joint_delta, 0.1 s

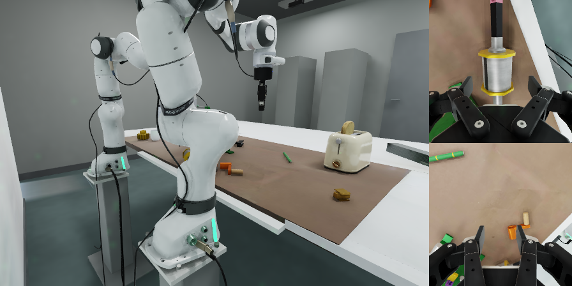R joints 14 -26 -2 -130 -1 104 70, 408 -313 272, 1 0 -100, -82 -57 -1, 48. L joints -31 -4 -39 -134 -1 131 51, 210 -43 89, 1 0 -100, -90 43 -1, 83. Camera -346 -914 327, 62 75 -22, 77 -64 0

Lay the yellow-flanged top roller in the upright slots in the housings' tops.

R500500500500500500500499 L503500501499498502506501
